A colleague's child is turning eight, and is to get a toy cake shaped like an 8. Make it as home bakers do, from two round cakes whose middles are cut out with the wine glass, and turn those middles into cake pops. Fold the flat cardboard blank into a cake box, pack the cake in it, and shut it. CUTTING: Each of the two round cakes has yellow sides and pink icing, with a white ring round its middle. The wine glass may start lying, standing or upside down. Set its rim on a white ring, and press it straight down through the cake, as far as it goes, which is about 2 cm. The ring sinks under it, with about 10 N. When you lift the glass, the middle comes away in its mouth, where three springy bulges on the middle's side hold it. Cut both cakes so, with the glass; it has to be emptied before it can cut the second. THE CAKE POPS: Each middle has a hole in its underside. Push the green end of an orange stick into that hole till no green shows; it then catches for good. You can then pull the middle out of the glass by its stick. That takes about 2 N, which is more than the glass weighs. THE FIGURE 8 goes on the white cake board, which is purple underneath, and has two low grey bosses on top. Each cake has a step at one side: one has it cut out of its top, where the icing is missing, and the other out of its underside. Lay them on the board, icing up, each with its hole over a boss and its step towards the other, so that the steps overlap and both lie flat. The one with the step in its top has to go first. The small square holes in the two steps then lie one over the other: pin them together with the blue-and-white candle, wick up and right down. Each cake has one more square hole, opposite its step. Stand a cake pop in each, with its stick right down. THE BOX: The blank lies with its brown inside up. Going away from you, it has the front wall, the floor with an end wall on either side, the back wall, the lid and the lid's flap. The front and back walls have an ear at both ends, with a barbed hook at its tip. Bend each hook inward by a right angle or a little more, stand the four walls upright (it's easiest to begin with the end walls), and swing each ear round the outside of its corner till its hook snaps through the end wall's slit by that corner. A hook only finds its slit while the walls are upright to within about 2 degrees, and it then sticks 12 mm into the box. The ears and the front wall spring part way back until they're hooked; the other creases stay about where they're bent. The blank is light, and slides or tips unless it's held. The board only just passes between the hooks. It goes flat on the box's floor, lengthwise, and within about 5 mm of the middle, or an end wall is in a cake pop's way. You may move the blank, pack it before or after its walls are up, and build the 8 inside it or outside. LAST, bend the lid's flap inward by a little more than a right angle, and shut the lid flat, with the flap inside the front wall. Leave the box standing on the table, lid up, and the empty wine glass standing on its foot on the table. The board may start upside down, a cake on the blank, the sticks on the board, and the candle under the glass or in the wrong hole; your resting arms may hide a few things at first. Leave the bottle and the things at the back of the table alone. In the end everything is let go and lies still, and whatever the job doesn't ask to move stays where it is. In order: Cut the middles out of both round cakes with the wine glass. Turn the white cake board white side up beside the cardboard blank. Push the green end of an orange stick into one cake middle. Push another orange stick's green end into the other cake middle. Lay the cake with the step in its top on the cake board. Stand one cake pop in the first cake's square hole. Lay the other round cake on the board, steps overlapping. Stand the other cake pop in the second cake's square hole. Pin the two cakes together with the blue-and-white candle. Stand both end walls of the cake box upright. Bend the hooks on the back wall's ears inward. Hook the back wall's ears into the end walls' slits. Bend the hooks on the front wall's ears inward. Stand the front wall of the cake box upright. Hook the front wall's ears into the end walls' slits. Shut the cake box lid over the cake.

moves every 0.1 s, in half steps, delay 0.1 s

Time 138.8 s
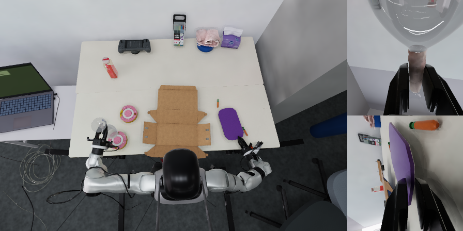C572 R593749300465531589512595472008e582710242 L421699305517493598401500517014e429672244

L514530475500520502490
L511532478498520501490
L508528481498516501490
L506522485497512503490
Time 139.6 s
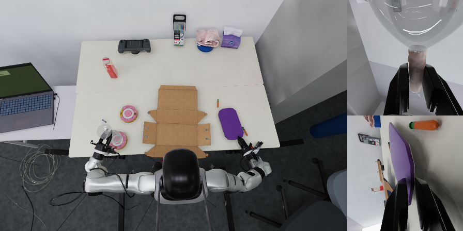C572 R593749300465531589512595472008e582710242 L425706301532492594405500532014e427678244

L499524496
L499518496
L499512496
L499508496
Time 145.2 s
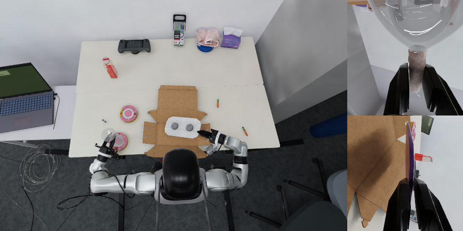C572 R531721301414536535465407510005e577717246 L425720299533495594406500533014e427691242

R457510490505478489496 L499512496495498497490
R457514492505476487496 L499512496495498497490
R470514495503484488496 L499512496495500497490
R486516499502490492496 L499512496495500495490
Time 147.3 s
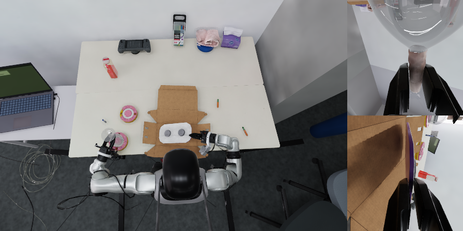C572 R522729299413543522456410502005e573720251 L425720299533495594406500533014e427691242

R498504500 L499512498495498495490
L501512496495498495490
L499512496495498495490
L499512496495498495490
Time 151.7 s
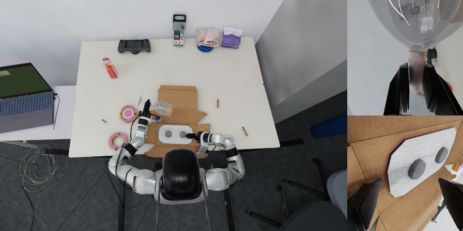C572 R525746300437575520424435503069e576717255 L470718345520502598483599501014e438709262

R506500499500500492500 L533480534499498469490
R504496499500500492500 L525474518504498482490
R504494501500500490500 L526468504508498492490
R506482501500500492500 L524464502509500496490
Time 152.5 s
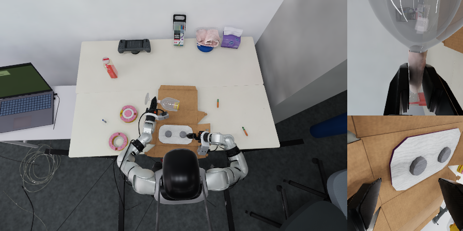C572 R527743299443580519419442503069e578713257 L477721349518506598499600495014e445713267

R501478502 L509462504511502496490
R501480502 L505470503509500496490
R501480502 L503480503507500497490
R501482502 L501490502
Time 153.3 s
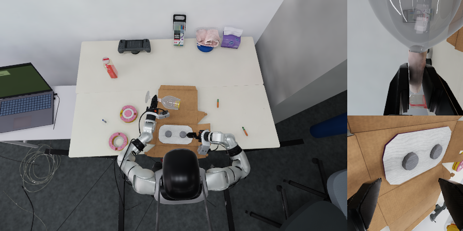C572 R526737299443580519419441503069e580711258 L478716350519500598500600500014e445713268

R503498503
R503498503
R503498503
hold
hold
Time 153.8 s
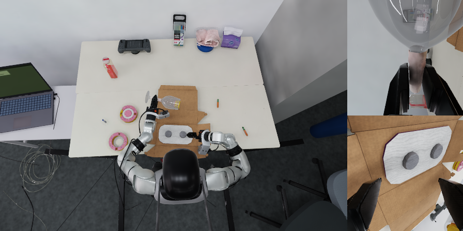C572 R527737299443580519419442504069e580711258 L478716350519500598500600500014e445713268

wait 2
R500500500493508503500
R500500500486518505500
R500500500482524506500
R500502498482526506500
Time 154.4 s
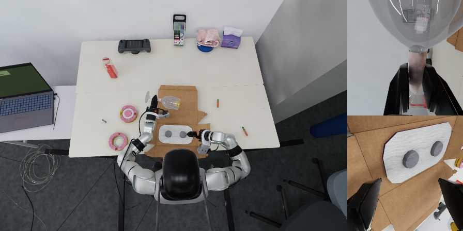C572 R527737300443580520421441513069e580711257 L478716350519500598500600500014e445713268

R498500500482526508500
R498500500480526508500
R498500500480526508500
R499502498480526508500
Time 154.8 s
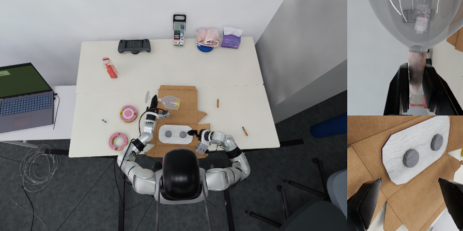C572 R527737300444580520425440529069e579712256 L478716350519500598500600500014e445713268

R499502498462552514500
R499500498444578520500
R499500498431596525500e494510492
R500500498426600526500e497502505
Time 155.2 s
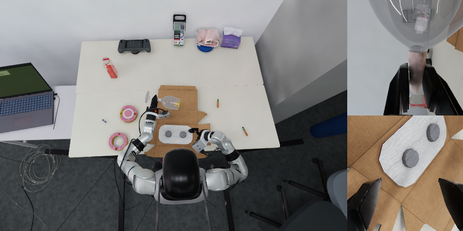C572 R527737300443580520446446565069e578715254 L478716350519500598500600500014e445713268

R503506497425602523500
R497506495424604527500
R486516499442580519485
R476526505462556512485e475510535
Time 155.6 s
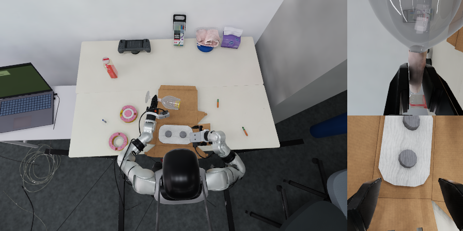C572 R526736300442579519502478598066e575716257 L478716350519500598500600500014e445713268

R469532511476538505490e472510532
R465532508480534506500
R461532509480534508500
R464532512483534504500
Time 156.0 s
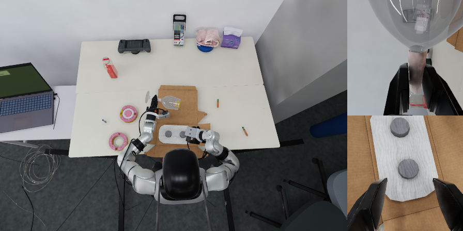C572 R519740301441578521527495596055e570719263 L478716350519500598500600500014e445713268

R477536511489524502500
R490542508495512497500
R496540507
R494534507
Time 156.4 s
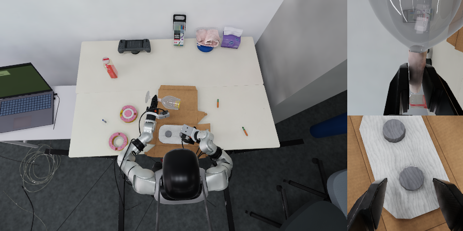C572 R515746302443579522539503592055e564722264 L478716350519500598500600500014e445713268

R495526505
R495522503
R495512503
R496506501
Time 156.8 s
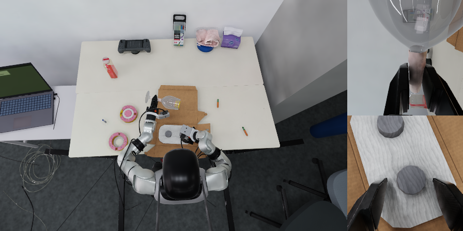C572 R515750303443579522540503592055e562724262 L478716350519500598500600500014e445713268

R498502501504500499460
R498502501504500499460
R498502500504500501460
R498502500502500500462
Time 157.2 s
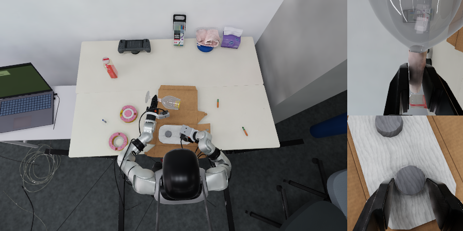C572 R515751303443579523540502592038e562724261 L478716350519500598500600500014e445713268

R498502500502500500462
R498502500500500498462
hold
hold
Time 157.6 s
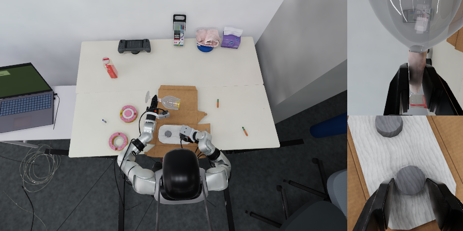C572 R514750303443579524539501592038e562724261 L478716350519500598500600500014e445713268

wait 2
R504498499
R506494499
R509494498
R511494498
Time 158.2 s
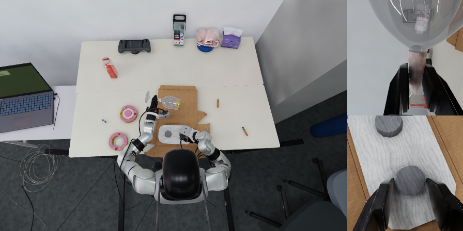C572 R515750303444579524540501592038e562724261 L478716350519500598500600500014e445713268

R510496500
R510498502
R506500501
R504504501
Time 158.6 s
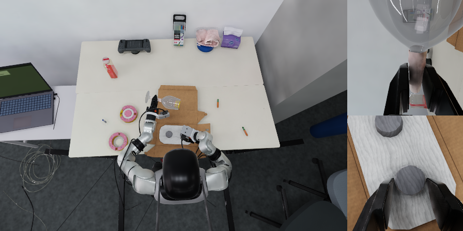C572 R516750303444579524540501592038e563724261 L478716350519500598500600500014e445713268

R501504502
R502504500
R502504500
R502504500
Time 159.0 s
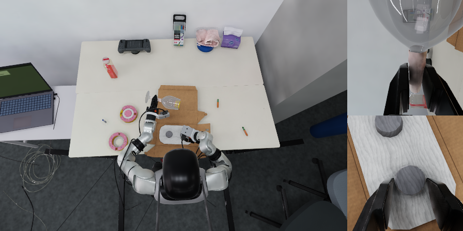C572 R516750303443579524539500592038e563724260 L478716350519500598500600500014e445713268

R502504500498500500514
R504504501498500500512
R504502501498500500510
hold
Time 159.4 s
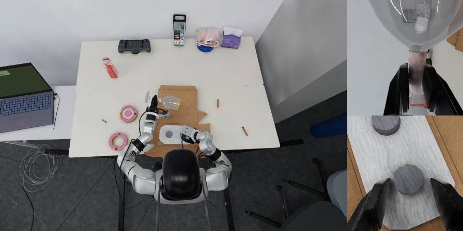C572 R516751304444579524540500592049e563724260 L478716350519500598500600500014e445713268

hold
hold
R502486499
R504472499
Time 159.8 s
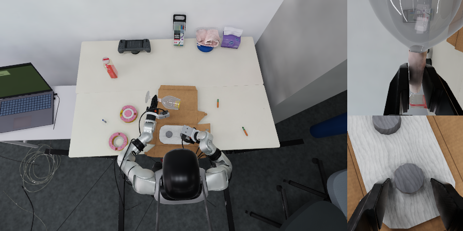C572 R517751303444580523539501592049e564724261 L478716350519500598500600500014e445713268

R506450499
R507436497
R532444495501510502500
R557460493501520502500
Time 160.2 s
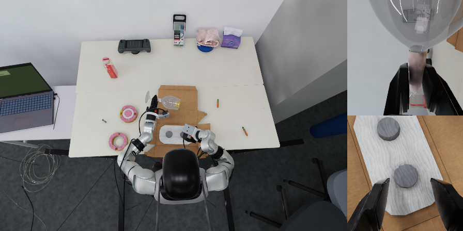C572 R519743303445580524540500592049e566721264 L478716350519500598500600500014e445713268

R564472497501522502500
R569482502503520503479
R575492505505520503479
R583498505505522503487
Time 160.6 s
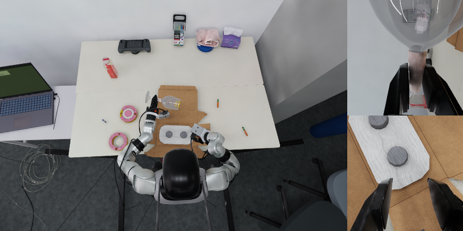C572 R530740302447580530551502586035e571719259 L478716350519500598500600500014e445713268

R555494509508514502500
R559494510506514501500
R566498507506516501500
R585502506504522501500
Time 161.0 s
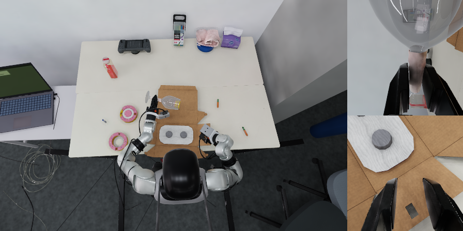C572 R541740302449578536559501580029e574719250 L478716350519500598500600500014e445713268

R558498507506514499500
R560498506504514499500e515486471
R567502503504516501500e516484469
R584504501503522503500
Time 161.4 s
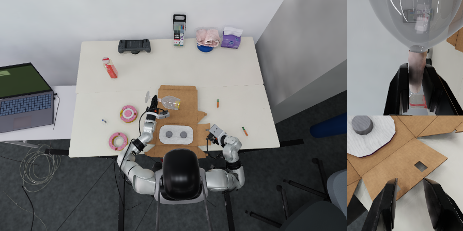C572 R552741302453578541567501574029e575718244 L478716350519500598500600500014e445713268

R556498505505516503500
R560498506504516501500
R569502504502518499500
R586506500502522500500
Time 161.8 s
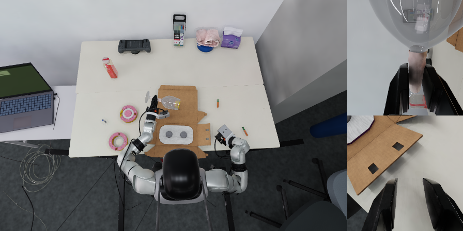C572 R563742302457577547574501567029e577717240 L478716350519500598500600500014e445713268

R562502500502514500500e512482484
R564500501504514501500e515480487
R569500502504516501500
R586504502504522501500
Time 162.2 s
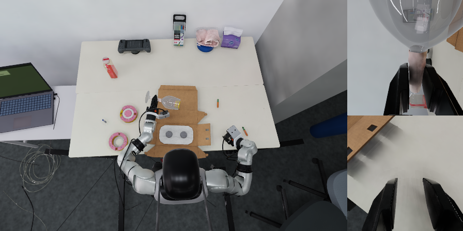C572 R574743302461576551580501560029e578714238 L478716350519500598500600500014e445713268

R562500500502516499500
R564500501502516499500
R572500500504518499500
R584502499504520501500
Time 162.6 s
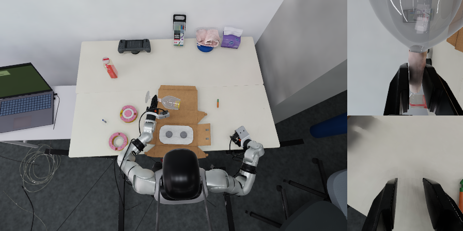C572 R586744302466576556586501551029e579713238 L478716350519500598500600500014e445713268

R562498500504516501500
R553496500502512499500
R547496501502512499500e513482505
R547496501502512499500
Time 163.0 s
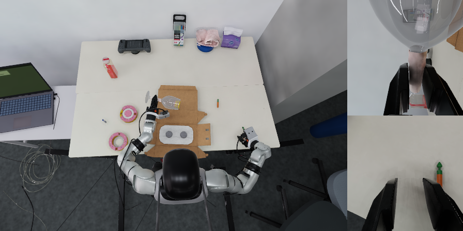C572 R596745302471575559590501543029e581712239 L478716350519500598500600500014e445713268

R539498501502510500500
R531502499502508500500
R527498500
R523496499502504499500
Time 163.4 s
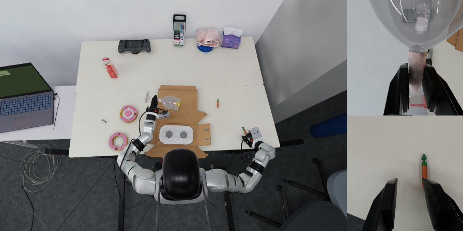C572 R602746302474575561593502537029e582710241 L478716350519500598500600500014e445713268

R522494501
R524494502502504499500
R524494502502506499500
R516494500
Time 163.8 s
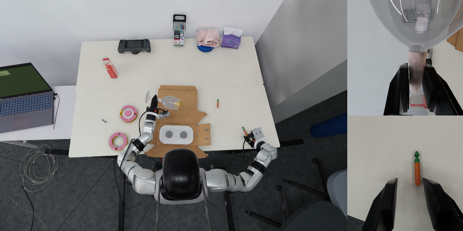C572 R605746302475574562594502535029e583709242 L478716350519500598500600500014e445713268

R510492500
R508492502
R508492502
R508492502
R508492502
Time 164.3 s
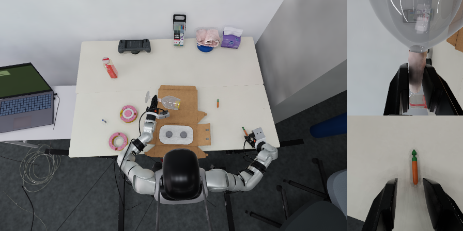C572 R606746302476574562594502534029e583709242 L478716350519500598500600500014e445713268

R506494501
R502496500
hold
hold
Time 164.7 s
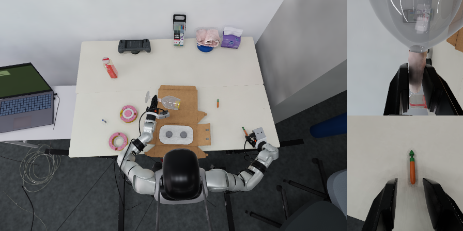C572 R606746302476574563594501534029e583709242 L478716350519500598500600500014e445713268

hold
hold
R501514504498498500500
R502528511
R501538513498496500500
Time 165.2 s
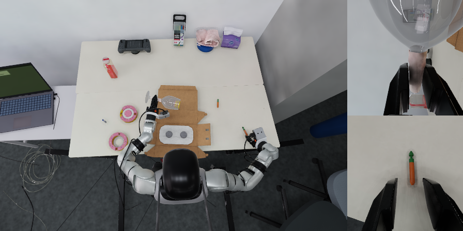C572 R606746303476574563594501534029e583709243 L478716350519500598500600500014e445713268

R502540511
R499534506
R499528504498496500500
R498518501
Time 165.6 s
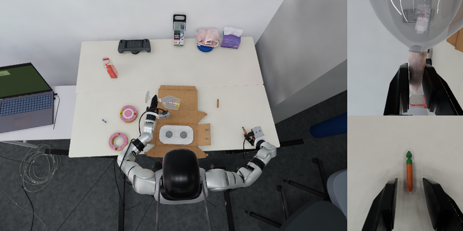C572 R607751305476574563594501535029e583710247 L478716350519500598500600500014e445713268

R498512500
R496506499498498500471
R496506499498498500471
R496504499498498500484
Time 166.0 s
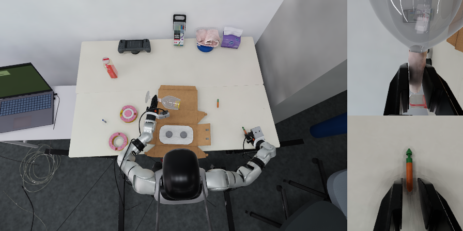C572 R607752305475574563593501536011e582710248 L478716350519500598500600500014e445713268

R496504499498498500494
R496504499498498500494
R498504500498500500494
R498504500
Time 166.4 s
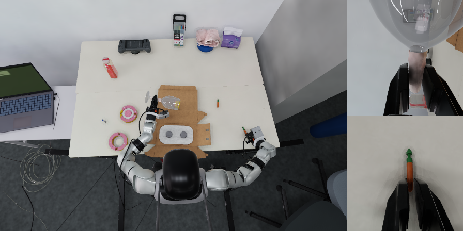C572 R607752305475574563593500536006e582710248 L478716350519500598500600500014e445713268

R499504498
R499504498
R499504498
R499496498
